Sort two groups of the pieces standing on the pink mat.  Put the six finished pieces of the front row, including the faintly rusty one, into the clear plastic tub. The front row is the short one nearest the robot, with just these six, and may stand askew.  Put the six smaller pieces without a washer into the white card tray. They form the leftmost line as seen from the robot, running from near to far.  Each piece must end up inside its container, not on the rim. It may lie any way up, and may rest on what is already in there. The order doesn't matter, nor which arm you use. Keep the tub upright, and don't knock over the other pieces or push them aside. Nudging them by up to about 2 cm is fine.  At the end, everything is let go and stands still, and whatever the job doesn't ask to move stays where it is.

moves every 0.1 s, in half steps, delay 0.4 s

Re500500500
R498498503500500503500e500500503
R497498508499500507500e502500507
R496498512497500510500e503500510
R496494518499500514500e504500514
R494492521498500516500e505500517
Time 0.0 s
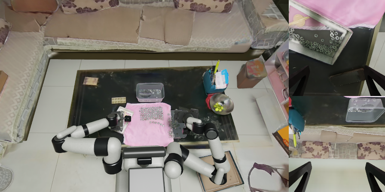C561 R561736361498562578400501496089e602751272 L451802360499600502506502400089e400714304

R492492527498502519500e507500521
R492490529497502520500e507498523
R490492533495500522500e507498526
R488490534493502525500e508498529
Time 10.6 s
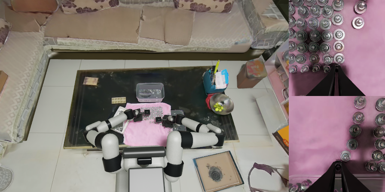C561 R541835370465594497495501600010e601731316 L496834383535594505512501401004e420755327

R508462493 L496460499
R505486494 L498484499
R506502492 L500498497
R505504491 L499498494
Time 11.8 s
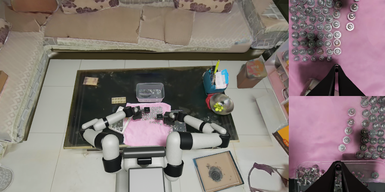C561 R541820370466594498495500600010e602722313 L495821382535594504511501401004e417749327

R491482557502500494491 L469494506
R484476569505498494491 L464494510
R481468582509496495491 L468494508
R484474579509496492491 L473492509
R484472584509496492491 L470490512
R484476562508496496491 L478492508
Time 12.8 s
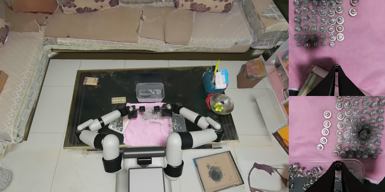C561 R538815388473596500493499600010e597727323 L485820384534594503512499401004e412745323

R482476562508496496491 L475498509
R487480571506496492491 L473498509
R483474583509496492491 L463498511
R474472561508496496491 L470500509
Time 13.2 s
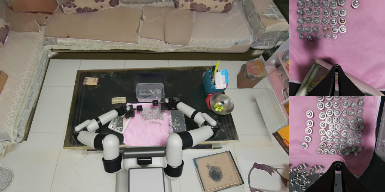C561 R536812400478597502493497600010e592729329 L480819385534594503512499401004e410743322

R479478562508496496491 L473502509
R484486572506496492491 L473502509
R480484584508496493491 L463504511
R473480560507496498491 L471506508
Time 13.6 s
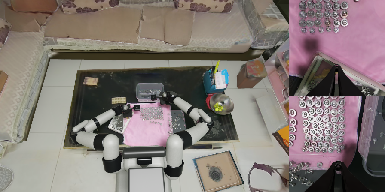C561 R535809411482598504492495600010e585731336 L475819386534594503511499401004e408741320

R476488560507496495491 L477512507
R483500570506496492491 L475518509
R477500581508496493491 L467520510
R471496553505494497491 L473518505
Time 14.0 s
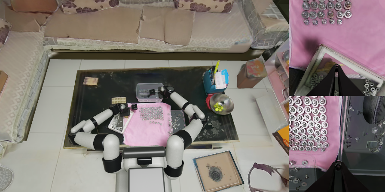C561 R533808423486599506491493599010e577733342 L470819387534594504511500401004e407740319

R473518537505494497491 L483522505
R483544538505496494491 L488530506
R487558539506498492491 L486536504
R480544520504496495491 L496524502
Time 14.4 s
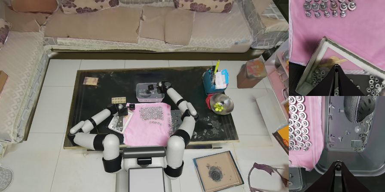C561 R532810435491599508490491599010e566735348 L467821388535594503511499401004e406740318

R475536509504496498491 L499518504
R485532509504496498491 L499518507
R494532508505498497491 L498520509
R492532501 L498516509
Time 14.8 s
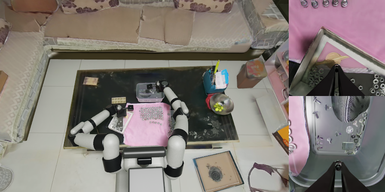C561 R531819440496600509488490599010e556738351 L464827388534594502511498401004e406742318

R489524501 L498512509
R492516504504498498491 L499510507
R493512505 L497510508
R493512505 L497508508
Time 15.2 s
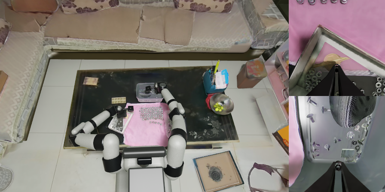C561 R530825441498599511487489599010e551741352 L464829388535594502511498401004e407743318

R493510505 L497508508
R492510504501496498491 L498506509
R490510503 L498506509
R489510501 L498506509
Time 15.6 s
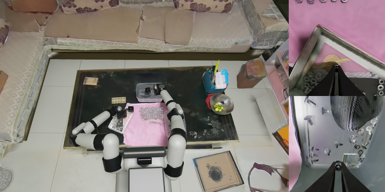C561 R531828441499599512487488598010e549743352 L464831388535594502511498401004e407744318

R492504501503498500514 L497506508504500501514
R493502502503498500511 L497504508504500501513
R496498505503500500509 L497502508504500501511
R499494507 L497502508
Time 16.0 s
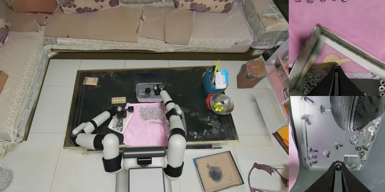C561 R530830441500599512486488598010e547744353 L464832388535594502511498401004e407745318

R498496506 L497502508
R498496506 L498502503
R498498503
R496498502
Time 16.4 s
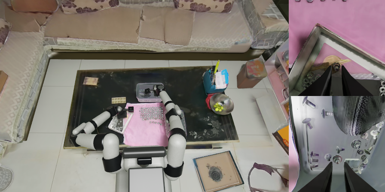C561 R530831440500599512486488598019e546744352 L464832388535594503511499401016e408745318

hold
hold
hold
hold
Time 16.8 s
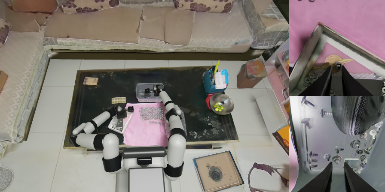C561 R529831441500599513486487598019e547744352 L464832389534594504511500401016e408745318

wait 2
R501460498498492499500 L504480501
R501420498498484499500 L507458501
R512402494498484499500 L514456498
R526412483500490497500 L514462498
R530436462498490496500 L518472494
R522470469497494498500 L513482493
